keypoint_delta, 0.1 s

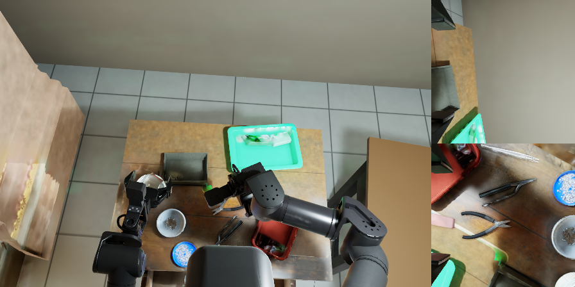R 98 1219 384, -3 100 1, -41 -2 91, 107. L -183 1145 447, 19 29 94, 98 0 -20, 107. Camera 1342, 1 90 43, 100 -1 0

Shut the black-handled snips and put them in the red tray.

R492501503509498499501502496
